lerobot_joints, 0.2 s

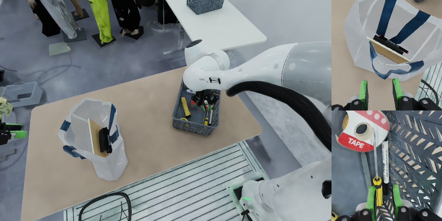R joints 9 10 5 -116 -8 100 55, 457 -328 87, -35 -22 -91, -52 -76 39, 19. L joints -47 -39 47 -125 -7 111 53, 467 381 339, 17 -57 -81, -85 -51 17, 33. Camera 133 20 774, 48 -17 -86, -35 -94 -1
{"right_j1.pos": 9.3, "right_j2.pos": 9.6, "right_j3.pos": 5.0, "right_j4.pos": -115.8, "right_j5.pos": -7.6, "right_j6.pos": 100.3, "right_j7.pos": 55.1, "right_grip.pos": 23, "left_j1.pos": -46.7, "left_j2.pos": -39.0, "left_j3.pos": 47.1, "left_j4.pos": -125.5, "left_j5.pos": -7.2, "left_j6.pos": 111.1, "left_j7.pos": 53.3, "left_grip.pos": 40}

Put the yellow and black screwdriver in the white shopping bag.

{"right_j1.pos": 9.4, "right_j2.pos": 10.6, "right_j3.pos": 4.8, "right_j4.pos": -118.9, "right_j5.pos": -8.3, "right_j6.pos": 104.6, "right_j7.pos": 55.9, "right_grip.pos": 24, "left_j1.pos": -46.7, "left_j2.pos": -39.0, "left_j3.pos": 47.1, "left_j4.pos": -125.5, "left_j5.pos": -7.2, "left_j6.pos": 111.1, "left_j7.pos": 53.3, "left_grip.pos": 40}
